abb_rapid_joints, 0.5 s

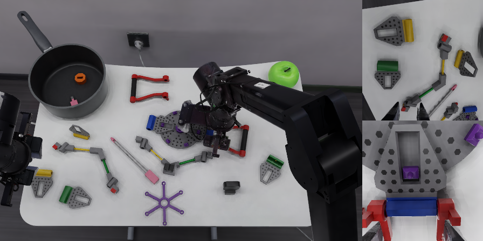R joints 28 127 86 -47 2 -50, 362 -122 21, 0 -2 -100, 97 -23 0, 52. L joints -7 69 49 -54 0 -89, 242 272 154, 21 -4 -98, 97 -14 21, 15. Camera 19 -13 841, 42 -2 -91, 0 -100 2
T_ROB_R: MoveAbsJ [27.9,127.3,85.6,-47.0,1.8,-49.5], vmax, fine, tool0;
T_ROB_R: g_MoveTo 51.8;
T_ROB_L: MoveAbsJ [-7.5,69.5,49.0,-54.1,-0.3,-88.9], vmax, fine, tool0;
T_ROB_L: g_MoveTo 15.2;

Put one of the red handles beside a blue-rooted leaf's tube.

T_ROB_R: MoveAbsJ [27.9,127.5,85.3,-46.4,1.8,-49.5], vmax, fine, tool0;
T_ROB_R: g_MoveTo 16.0;
T_ROB_L: g_MoveTo 16.4;
